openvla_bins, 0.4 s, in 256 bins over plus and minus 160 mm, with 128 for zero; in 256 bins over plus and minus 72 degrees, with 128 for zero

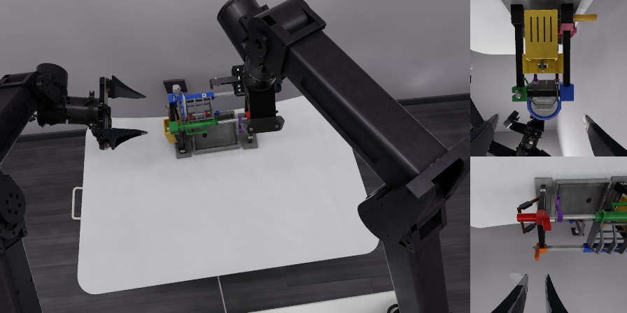R 36 -141 613, -4 4 100, -99 14 -5, 18. L -210 -95 670, 92 0 40, -15 -92 35, 87. Camera 743, 0 -37 -93

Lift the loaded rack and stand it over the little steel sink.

128 128 128 128 128 128 52 128 128 128 128 128 128 255
